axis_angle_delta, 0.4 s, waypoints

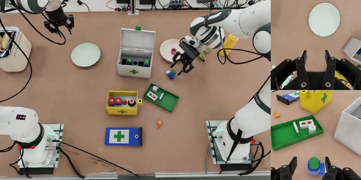R 375 -251 88, -39 59 -70, 83 55 0, 64. L 468 356 329, 0 0 -100, 33 -94 0, 49. Camera -231 7 1070, 44 -1 -90, -3 -100 0

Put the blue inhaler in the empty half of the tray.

right position: 0.8 -0.4 -2.0; rotation: 0.83 0.55 0.01 12.8; gripper: 6.4
left gripper: 5.0
